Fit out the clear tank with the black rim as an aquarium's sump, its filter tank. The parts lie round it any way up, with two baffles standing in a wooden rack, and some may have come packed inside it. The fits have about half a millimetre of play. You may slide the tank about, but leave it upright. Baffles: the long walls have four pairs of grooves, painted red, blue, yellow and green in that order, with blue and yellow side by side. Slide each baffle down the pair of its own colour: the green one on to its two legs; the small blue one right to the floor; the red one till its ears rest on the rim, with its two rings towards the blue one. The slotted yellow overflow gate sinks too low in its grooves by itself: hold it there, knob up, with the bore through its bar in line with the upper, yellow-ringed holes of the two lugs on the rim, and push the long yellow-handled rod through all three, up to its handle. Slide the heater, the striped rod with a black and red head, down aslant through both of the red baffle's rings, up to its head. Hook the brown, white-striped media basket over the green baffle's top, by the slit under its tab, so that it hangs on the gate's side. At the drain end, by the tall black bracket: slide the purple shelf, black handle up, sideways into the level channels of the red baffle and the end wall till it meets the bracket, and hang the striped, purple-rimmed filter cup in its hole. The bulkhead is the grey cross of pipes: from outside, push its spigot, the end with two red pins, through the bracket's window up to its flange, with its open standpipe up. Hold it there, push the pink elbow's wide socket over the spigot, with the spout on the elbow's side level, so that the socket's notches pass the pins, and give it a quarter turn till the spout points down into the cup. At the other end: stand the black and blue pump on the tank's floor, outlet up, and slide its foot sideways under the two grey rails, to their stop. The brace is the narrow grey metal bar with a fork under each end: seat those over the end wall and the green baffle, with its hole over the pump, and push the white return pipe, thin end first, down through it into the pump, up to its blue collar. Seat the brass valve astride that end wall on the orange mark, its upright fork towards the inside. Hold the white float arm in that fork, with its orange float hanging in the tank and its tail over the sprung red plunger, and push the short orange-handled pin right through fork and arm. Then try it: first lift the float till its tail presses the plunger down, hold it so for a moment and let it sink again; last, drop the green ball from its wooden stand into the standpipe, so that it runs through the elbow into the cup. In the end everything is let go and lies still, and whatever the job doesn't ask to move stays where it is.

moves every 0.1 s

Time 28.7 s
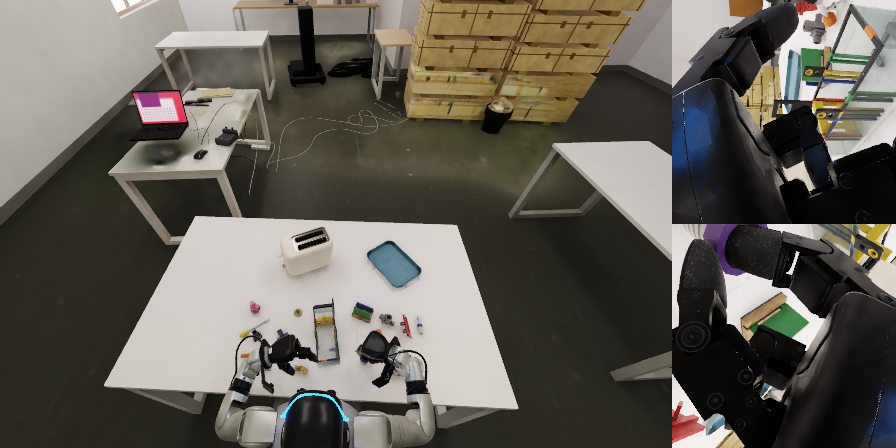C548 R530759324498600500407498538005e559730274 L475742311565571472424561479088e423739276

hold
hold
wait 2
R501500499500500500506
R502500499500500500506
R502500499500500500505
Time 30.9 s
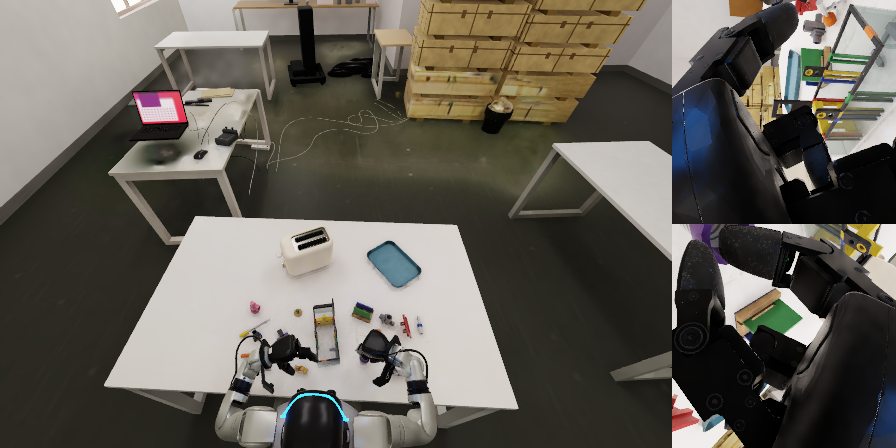C548 R530755324498600500407498538007e561729274 L475742311565571472424561479088e423739275

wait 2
R500491500 L493502505498493502500
R500482499 L486503509496486505500
R500472499 L476504515493475510493
R499468499 L470504521492468513493
R498472499 L465504524492463515489
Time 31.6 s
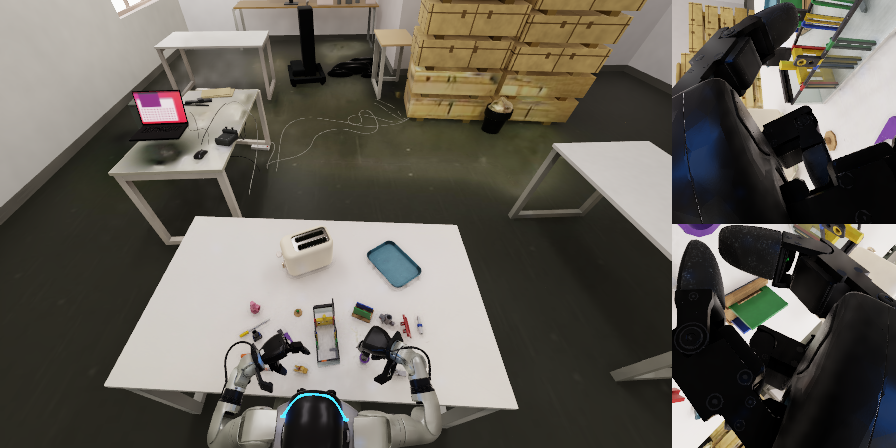C548 R531746324498600500407499538007e563725275 L467744316562577484428548450086e420737268

R498477499 L463504527492461515490
R499487499 L461504527492461516486
R500494500 L461504527491461516489
L460505526490460517486
L459506525490460517490
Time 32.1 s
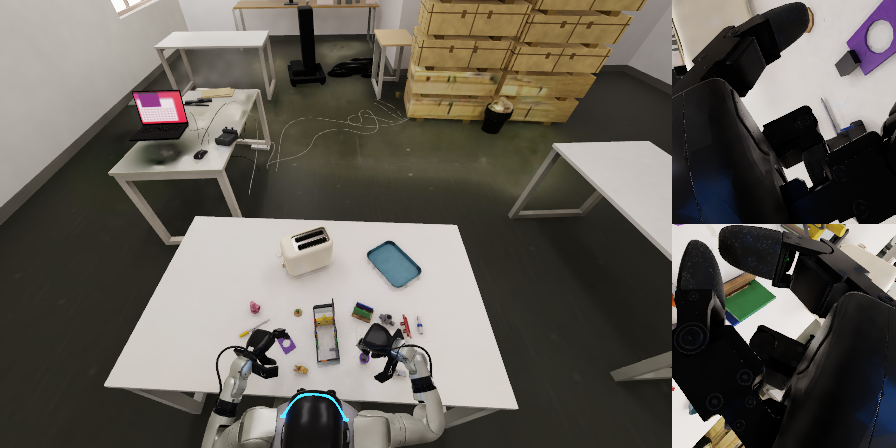C548 R530741324497600500407498538007e564723276 L451746327546589504460524412068e419735264

L459507524490459517486
L460507524490460516489
L460508522490461515487
L461508520490463515490
L465508516491467514490
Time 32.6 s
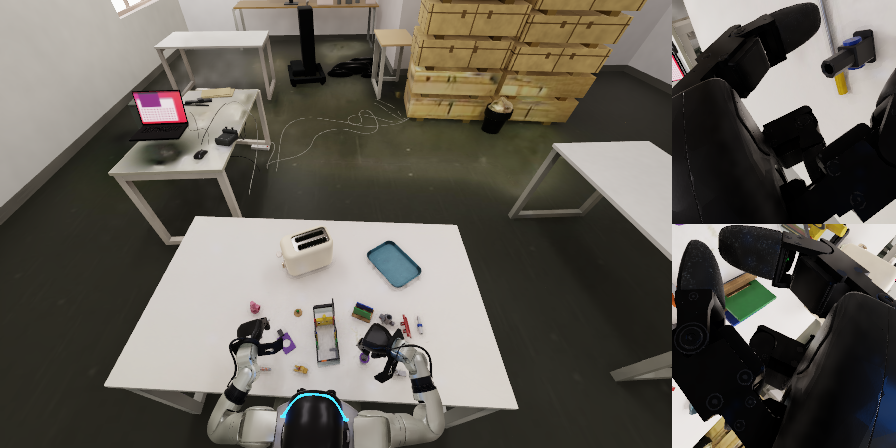C548 R530741324498600500407498538007e564723276 L437749339522597508509506401052e420735275

L469508513492470513493
L473506511494475511492
L475504510495478510494
L479503509496482509493
L482502508497485508495
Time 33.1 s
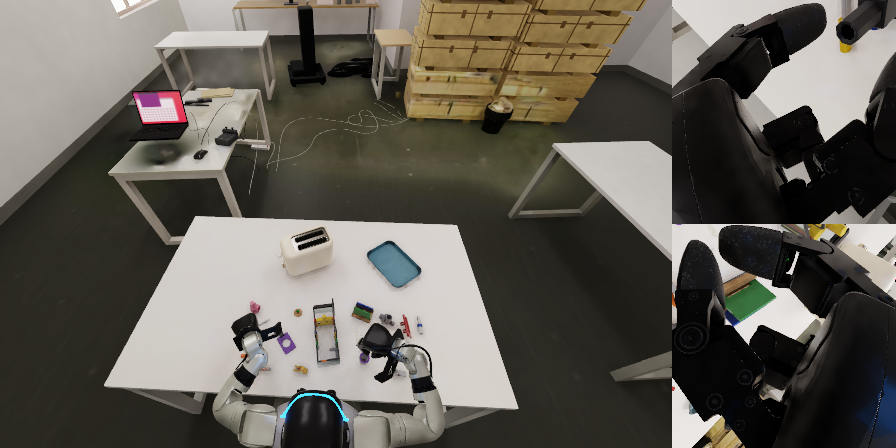C548 R530741324498600500407498538007e564723276 L428752343507600503539500408043e421733286

L486501506498489507500
L490499505499492505500
L492498505500493505500
L493497506501494504500
L494497505502496504500
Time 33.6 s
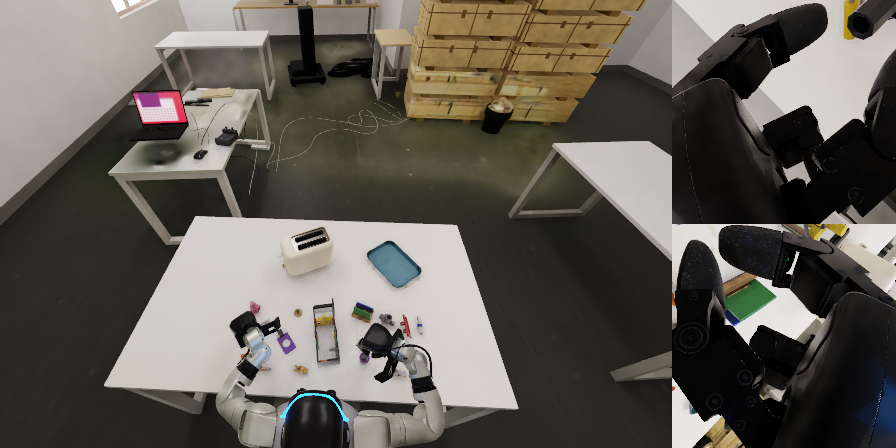C548 R530741324498600500407498538007e564723276 L424753345502600499549499413042e422732289

L496496503502497503500
L498495503502499502500
L498495503502499502500
L498495503502499502500
L498495503502499502500
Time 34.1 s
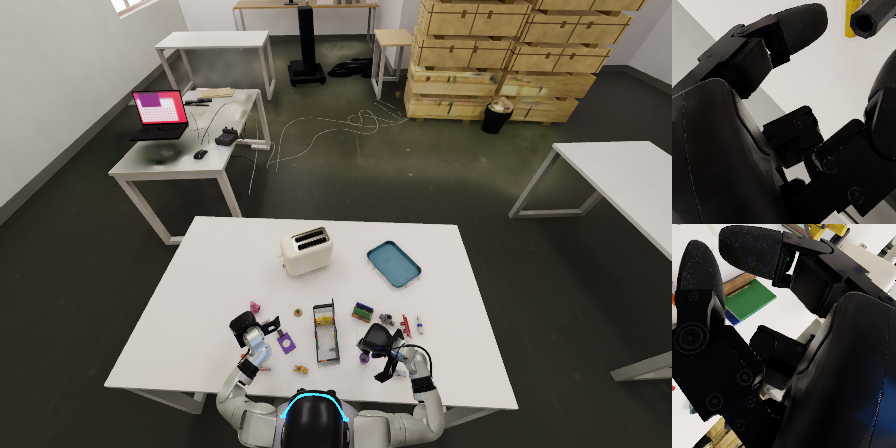C548 R530741324498600500407498538007e564723276 L424753345501600500550499413042e423732290

L498496503
L499498502
hold
hold
hold
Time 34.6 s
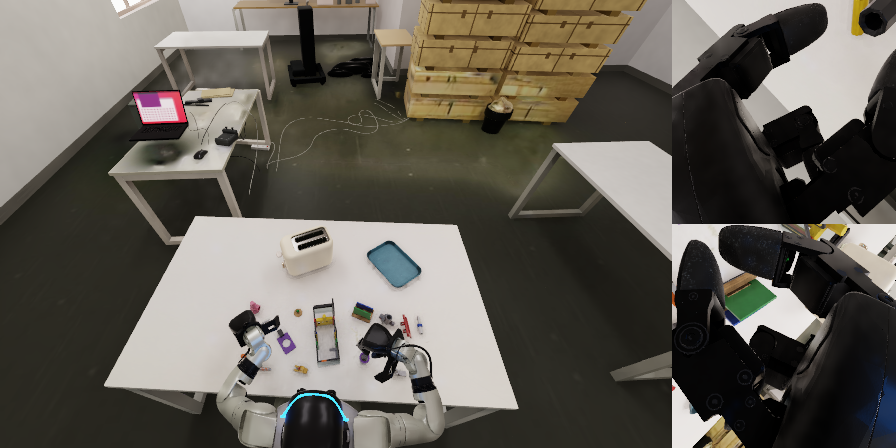C548 R530741324498600500407498538007e564723276 L423752346500600501551501414042e423732290

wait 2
L500505500
L500510500500498500500
L500513499
L499512498500497499500
L499511498
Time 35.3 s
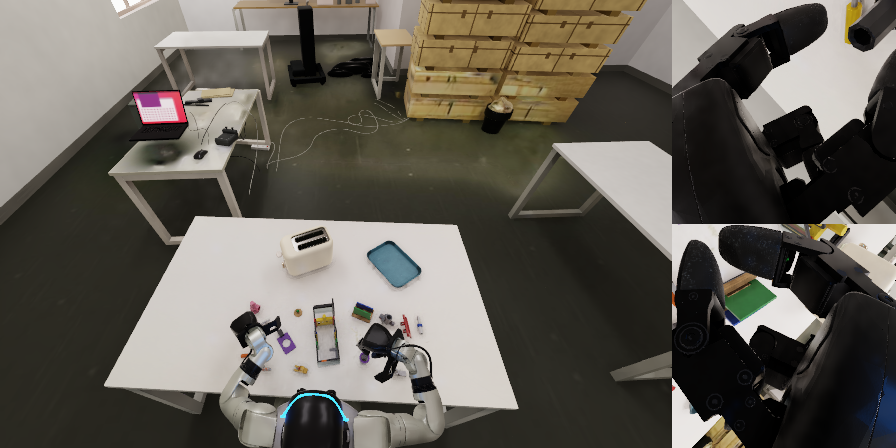C548 R530741324498600500407498538007e564723276 L424756346499600502552502415042e424734290

L499511498
L499511498
L500511498
L500507499
L500505498
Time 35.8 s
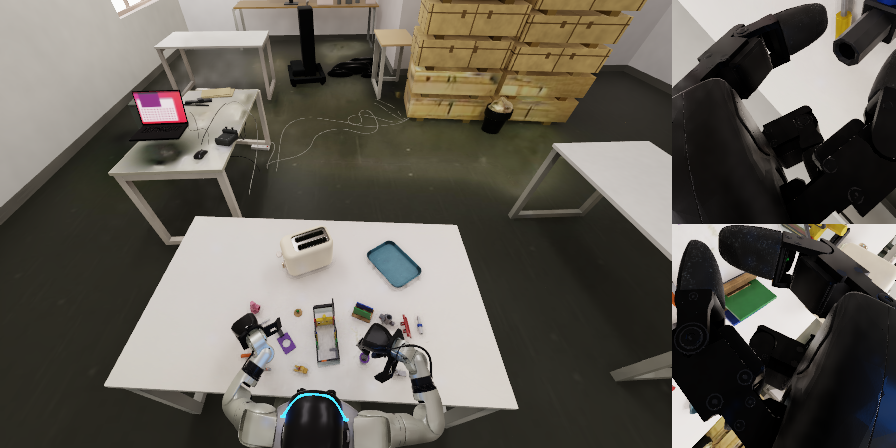C548 R530741324498600500407498538007e564723276 L423759346499600502553502415042e426736289

L500503498499499499460
L500502498499499499460
L500502498499500499473
L500502499499500500487
L501502499499500500487
L500502499499500499487
L500502499
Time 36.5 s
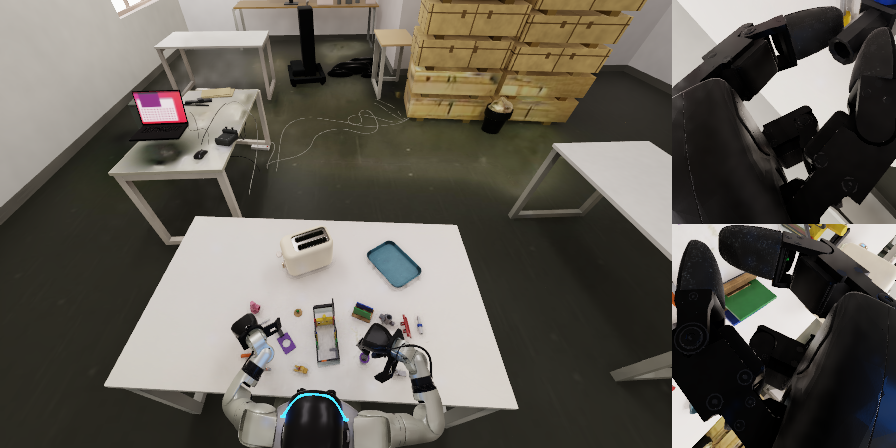C548 R530741324498600500407498538007e564723276 L423759346500600502553502415016e426736289

L500501499
L500502499
L501502499
L500501499
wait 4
R498499502495502503509 L501494499
R496498504490503506509 L502487500500502500490
R491496507481506513517 L509484499501509501490
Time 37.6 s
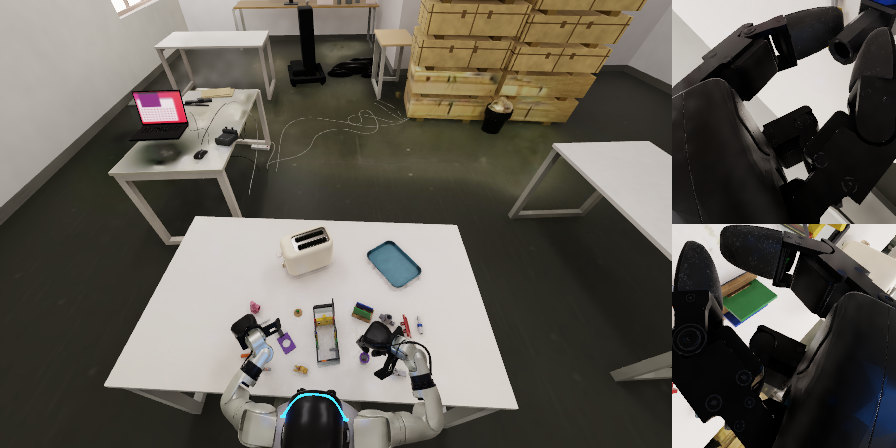C548 R530740325493600494409496541011e563723278 L424758345502600498552497415016e425735289

R488496508474507517516 L515482500504515502490
R486495510469509520524 L525481498504524502490
R485495510466510521521 L532482496503529502490
R486495510465511521528 L539481495503536502490
R486494511465511521522 L543480495504539501490
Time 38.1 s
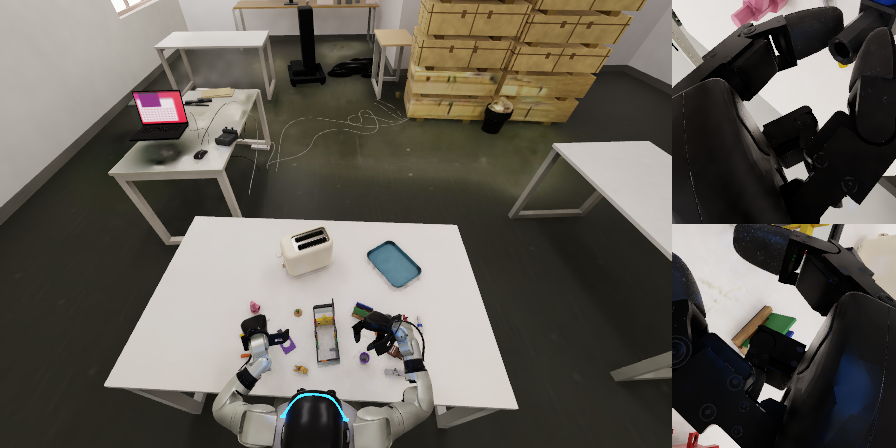C548 R524738330465584460417491555031e560724287 L434754342500600498521498402016e421734285

R486494512465510521528 L547479493503542500490
R485493513465510522523 L548477492504544500490
R486492513466510521529 L550477491504545500490
R486492512466510521523 L550478490503545500490
R486491513467510521529 L551478490503545500490
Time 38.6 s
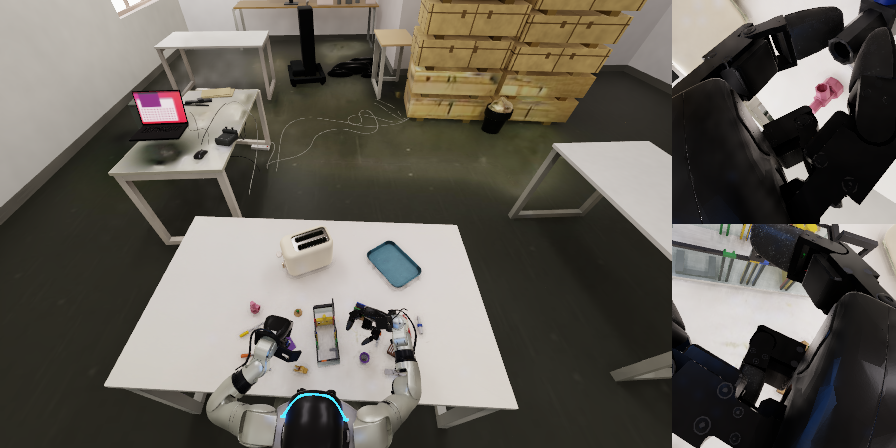C548 R517735336432534435431498572061e553726295 L457746335499600498452498412016e418730286

R485491513466510521523 L550479490503546500490
R485491513468509520527 L548480490502544500490
R486491513470509519521 L546483489501542500490
R491493508482505512516 L544487489500538499490
R496495503492502506511 L542489489500535499490
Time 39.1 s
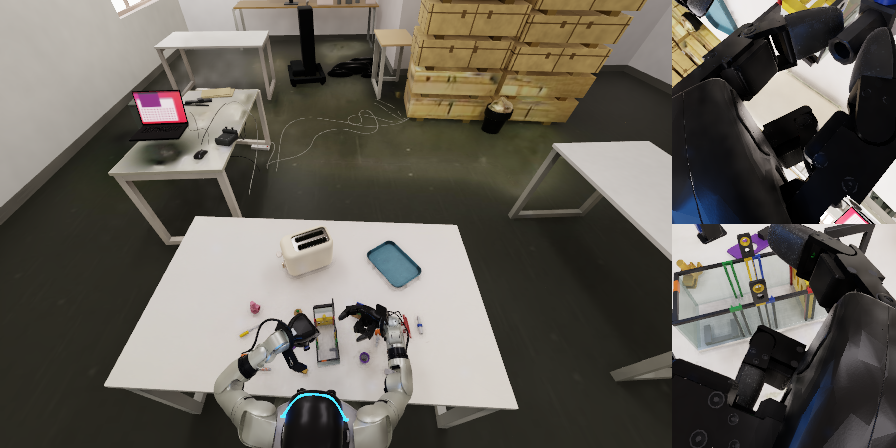C548 R512733341420488441440512579085e548729297 L476739330498600501409498458016e422726296

R498496501499500501508 L540494491499529499490
R498497500501499500506 L539498494500523500490
R498497499501498500505 L532504496500514499490
R498497499502498500505 L524506499500507499490
R498498499 L517505502
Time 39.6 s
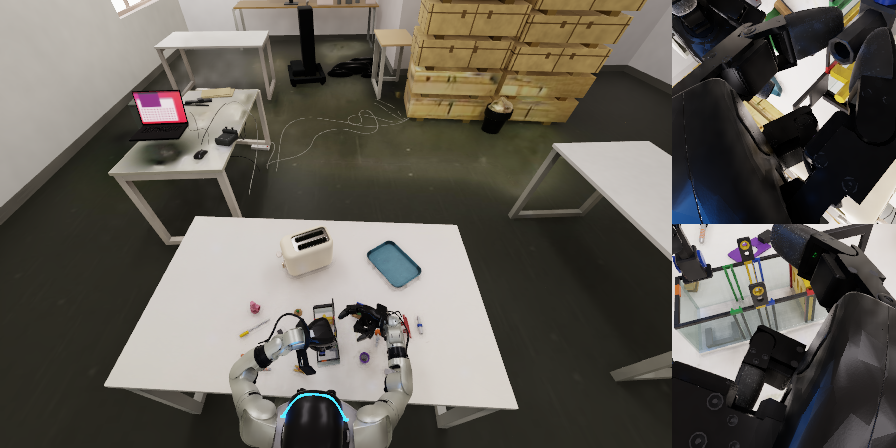C548 R512733341420487442440512579088e548728297 L489740326497600499402497483016e430726304

L516502503
L511498504503499498490
L506496504503499498490
L504494504503500498490
L504493503503501498490
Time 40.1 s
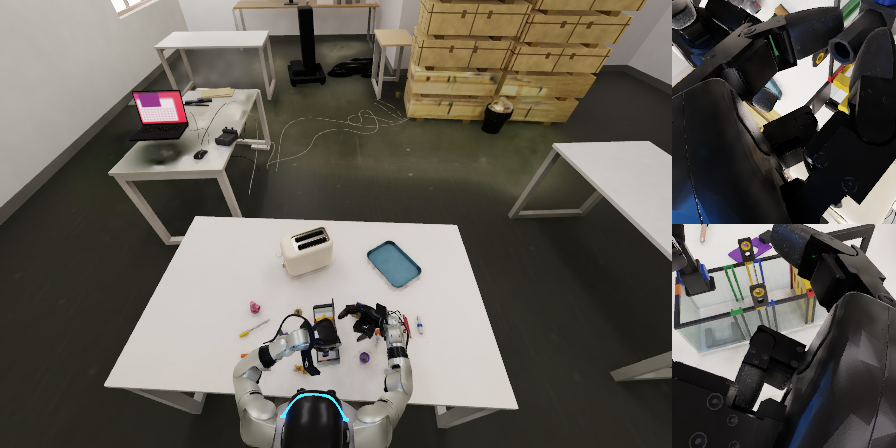C548 R512733341420488441440512579088e548728297 L492742327496600499402496483016e432727305

L504493503502501498490
L504493502502500497490
L503495502
L502496501
L501498500
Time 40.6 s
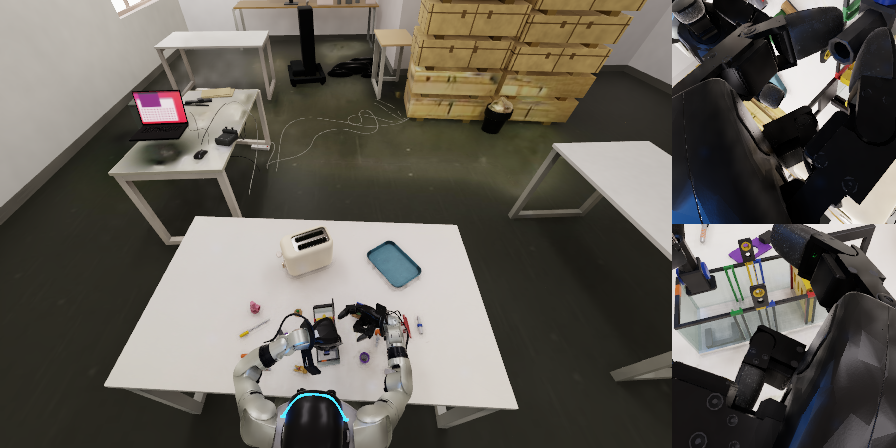C548 R512732341420488441440512579088e548728298 L493741327498600500402498483016e433727305

hold
hold
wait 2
L500510501499500501490
L500520501499500502490
L499528501498500503490
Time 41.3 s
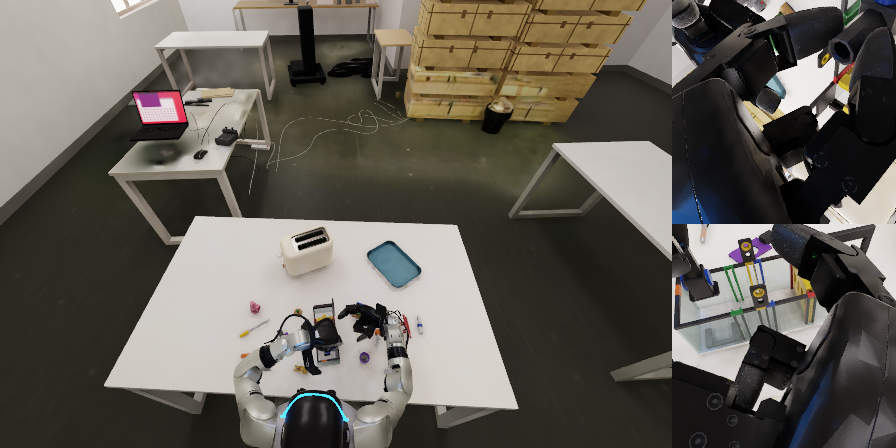C548 R512732341420488441440512579088e548728298 L493744327498600500402498483016e433728305

L499528501498501503490
L499522501498501503490
L499518500
L499516499
L499514499
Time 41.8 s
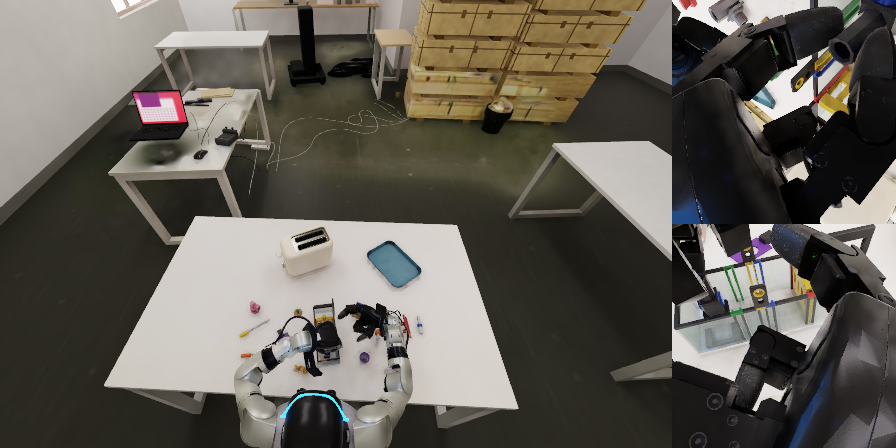C548 R512732341420488441440512579088e548728298 L493752328496600498402496483016e433730303

L500512499
L500511499
L500510499
L499510499
L499510499500500499490
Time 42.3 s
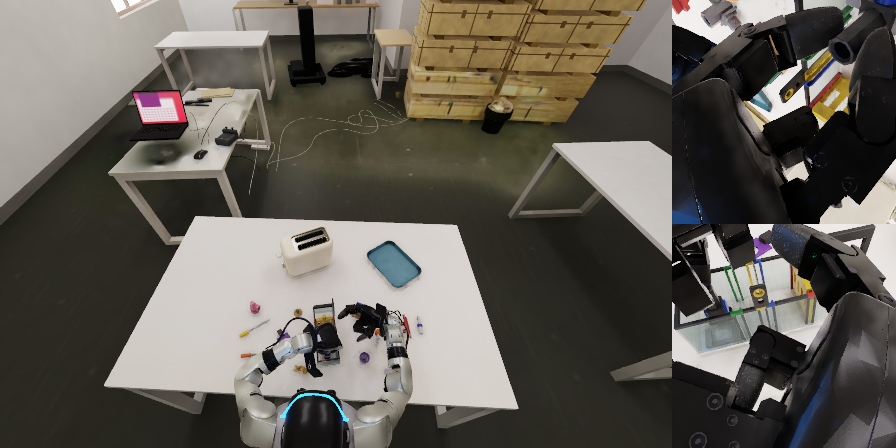C548 R512732341420488441440512579088e548728298 L493755328496600498402496483016e433731302

L499507498
L499505498
L499503498
L499503498
L499503498
L499502498
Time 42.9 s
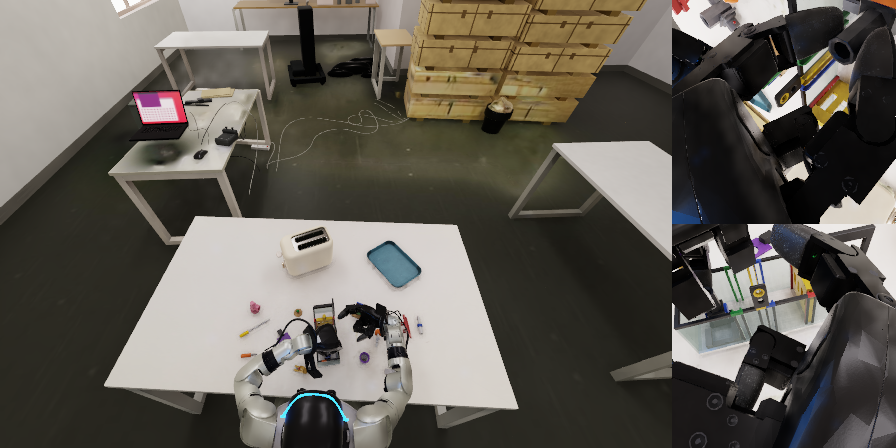C548 R512732341420488441440512579088e548728298 L493757328497600499402497483016e433732301

L499502499
hold
hold
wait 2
L500501500
L500502500501500498490
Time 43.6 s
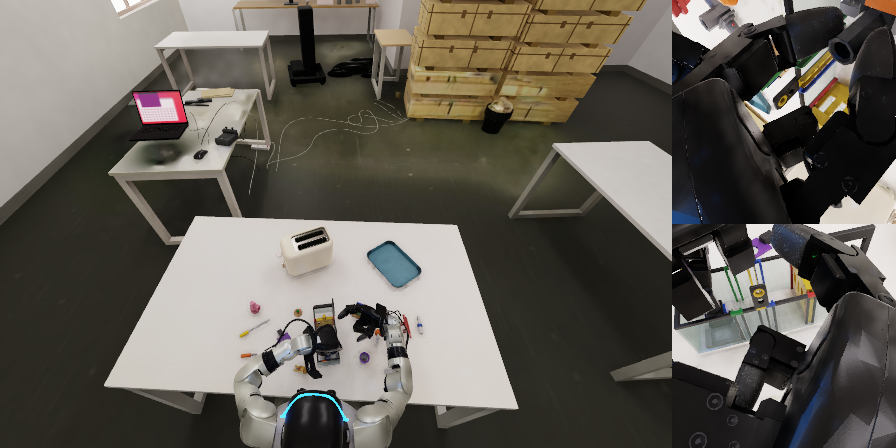C548 R512732341420488441439512579088e548728298 L493757328497600498401497483016e433732301

L501502500501501497490
L503501501501501495490
L503501501501500495490
L503501501501499495490
L502500500501500497490
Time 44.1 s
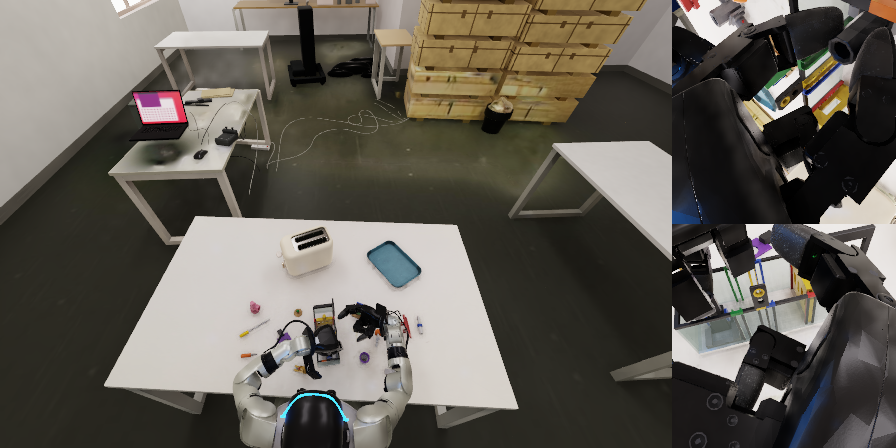C548 R512732341420488441439512579088e548728298 L494757328504600500401504484016e432733300

hold
hold
hold
hold
L500500500499500500514
L500500500499500500511
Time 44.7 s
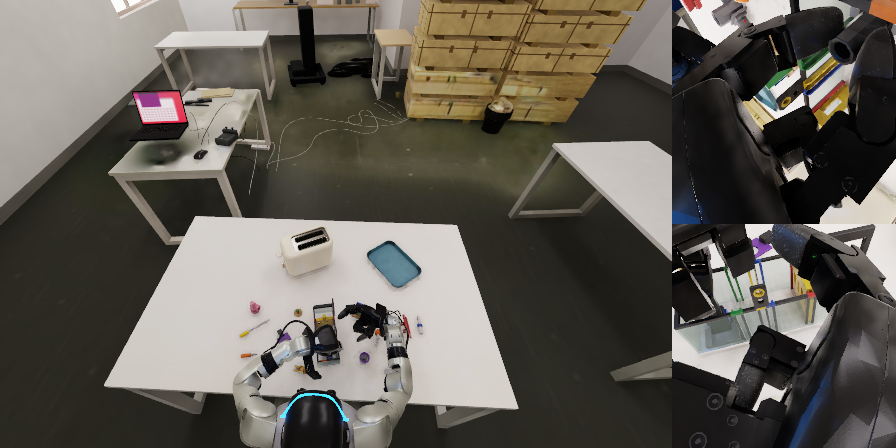C548 R512732341420488441439512579088e548728298 L494758328505600500401505484016e432733300

L500500500500500500508
L501500500500500500505
L501500500500500500505
L501499500500500500505
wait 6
L500491500
L500482500
